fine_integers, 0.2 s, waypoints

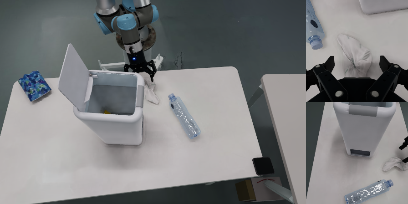R 333 201 75, 35 40 -84, 35 -89 -28, 88. Camera 848 454 1000, -42 -16 -89, -39 92 1
33286,20072,7454,-26829,-4122,-6018,8765

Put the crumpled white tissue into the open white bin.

33424,20454,6380,-26831,-4125,-6014,8761
